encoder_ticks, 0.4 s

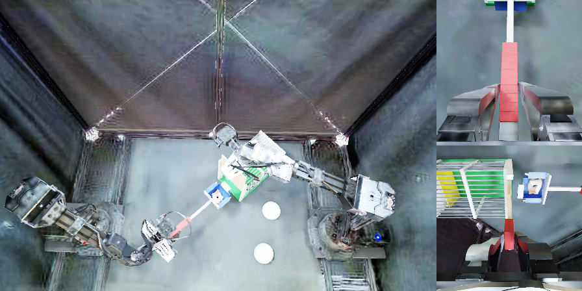R joints -20 5 -13 -9 80 28, 176 -59 294, 25 23 -94, -68 73 -1, 14. L joints -29 -7 49 60 51 -115, -15 146 110, 49 -51 -70, -72 -69 -1, 19. Camera -175 7 1144, 44 -1 -90, 2 -100 2
1818,2104,1897,1944,2957,2363,14,1717,1971,2603,2736,2632,743,19

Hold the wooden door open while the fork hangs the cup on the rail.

1816,2106,1856,1946,2989,2357,0,1717,1969,2602,2736,2632,743,0
